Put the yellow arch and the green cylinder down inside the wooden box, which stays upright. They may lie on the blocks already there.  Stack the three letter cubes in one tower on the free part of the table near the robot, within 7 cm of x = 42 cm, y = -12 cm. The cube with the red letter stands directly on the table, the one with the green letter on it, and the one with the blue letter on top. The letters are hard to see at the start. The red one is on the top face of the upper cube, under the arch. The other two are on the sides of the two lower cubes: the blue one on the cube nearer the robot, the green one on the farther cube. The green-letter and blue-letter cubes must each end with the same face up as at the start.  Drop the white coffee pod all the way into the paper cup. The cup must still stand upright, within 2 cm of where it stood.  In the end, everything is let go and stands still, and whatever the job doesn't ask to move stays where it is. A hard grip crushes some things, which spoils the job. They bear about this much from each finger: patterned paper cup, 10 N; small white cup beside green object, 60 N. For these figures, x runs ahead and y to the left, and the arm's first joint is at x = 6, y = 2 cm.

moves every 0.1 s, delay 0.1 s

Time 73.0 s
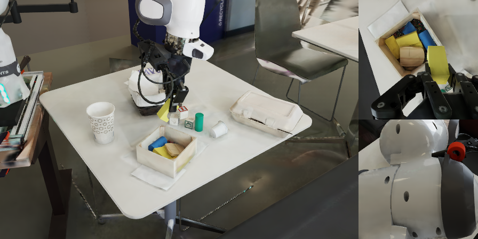C535 R494638460481598491461501592030e407527515

R500508475490496517490
R501508479491496516490
R502506481491496515490
R502504482491496513490
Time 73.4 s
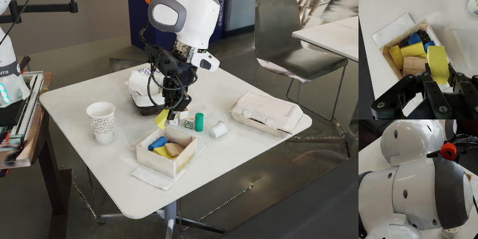C535 R493642456470595487457499590030e412534514

R502501484492497511490
R502500486492498510490
R501500487492498510490
R501500488492498510490
